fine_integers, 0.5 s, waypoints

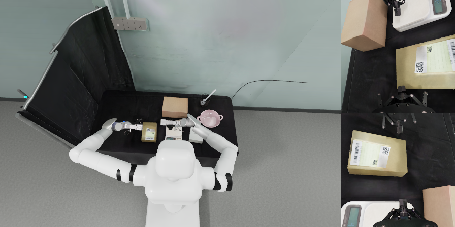R 460 81 91, 25 62 -75, 93 5 36, 0. L 450 283 82, 44 -58 -68, -86 -5 -51, 0. Camera -150 8 1377, 49 3 -87, 9 -100 1
46033,8147,9085,-17626,-21105,-9986,0,44958,28348,8171,18737,-21249,12265,0

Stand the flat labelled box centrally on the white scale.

43200,11815,7473,-17380,-20839,-9430,0,42190,29674,7266,18773,-21028,11996,0
